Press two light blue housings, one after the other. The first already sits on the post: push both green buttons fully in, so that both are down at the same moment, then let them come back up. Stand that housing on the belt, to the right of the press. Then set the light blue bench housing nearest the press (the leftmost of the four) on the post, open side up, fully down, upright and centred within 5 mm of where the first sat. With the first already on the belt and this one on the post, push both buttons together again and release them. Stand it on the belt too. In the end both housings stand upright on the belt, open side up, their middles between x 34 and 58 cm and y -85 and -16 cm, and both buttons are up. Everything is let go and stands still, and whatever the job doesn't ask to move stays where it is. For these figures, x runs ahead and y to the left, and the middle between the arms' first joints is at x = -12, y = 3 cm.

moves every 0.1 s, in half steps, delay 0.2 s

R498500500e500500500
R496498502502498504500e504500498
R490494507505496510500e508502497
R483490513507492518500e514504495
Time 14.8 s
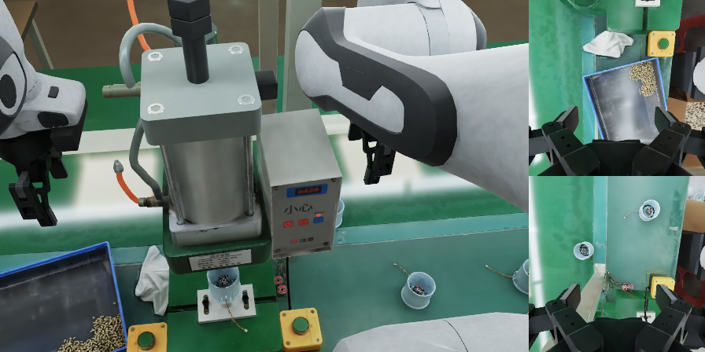C548 R538629377502600504515504401085e553547257 L424634360500600498511498401085e438547244

R475484518510490527500e520506493
R469478522514486535500e527508490
R466470526519484541500e533510488
R466462532523482545500e539512485
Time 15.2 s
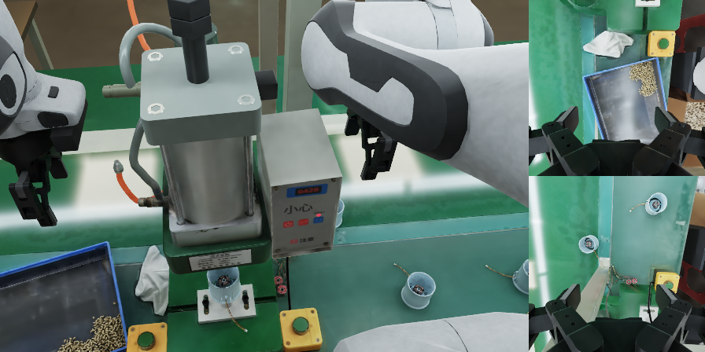C548 R536628379494600507517508402085e554548257 L424634360500600498511498401085e438547244

R466456536527482548500e545514483
R470448540533484550500e549518481
R477442544537486552500e553520481
R485436545543488553500e559524478
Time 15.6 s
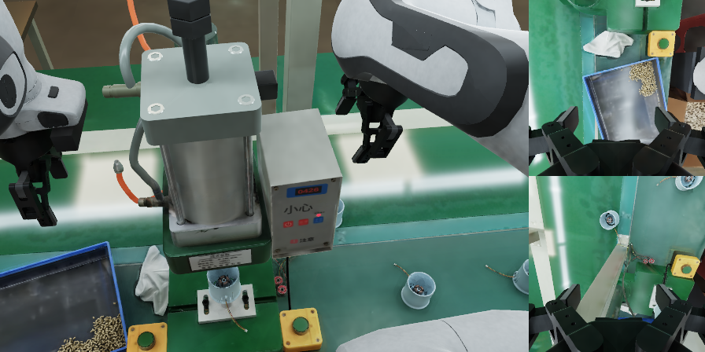C548 R532623384475596515521520404085e558548256 L424634360500600498511498401085e438547244

R495432546548490555500e563528478
R509432548550494555500e569532478
R525432548554500555500e573534477
R543438547553506553500e575538479
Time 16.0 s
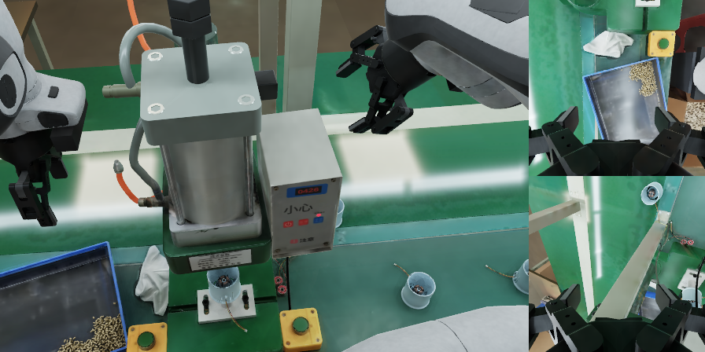C548 R531613392450581530517544412085e564550255 L424634360500600498511498401085e438547244

R559446546553514551500e579542481
R575460545551520547500e581546483
R587476541549526543500e583550485
R598498536543532539500e585554489
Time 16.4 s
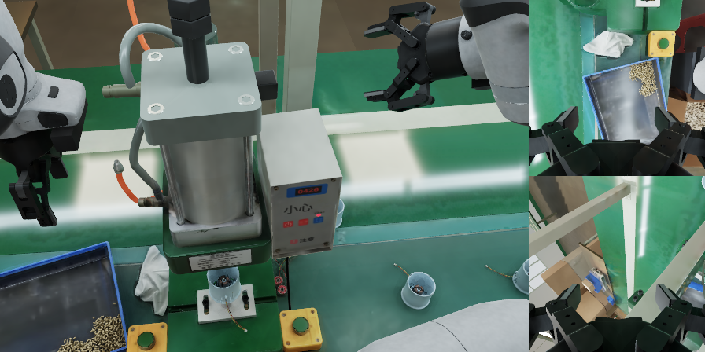C548 R540601402432551553496570429085e575555253 L424634360500600498511498401085e438547244

R604524529534536536500e586558491
R606552521526540532500e588560494
R599580514518542529500e588564496
R588608504508542526500e586568500
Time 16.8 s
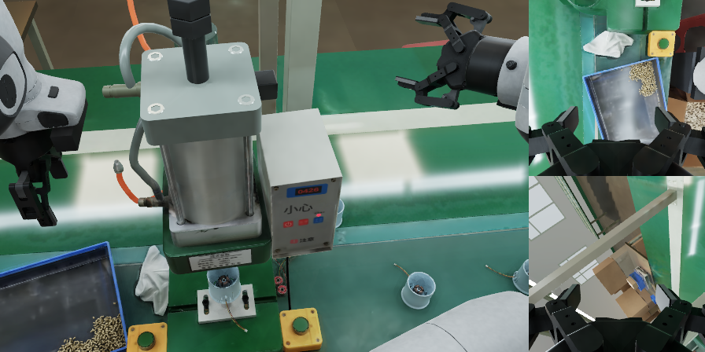C548 R557600410436524573470580447085e585560253 L424634360500600498511498401085e438547244

R572634491497540522500e586572502
R551654479487534519500e585574507
R528670466479530517500e581576507
R501678452473524516500e577578509
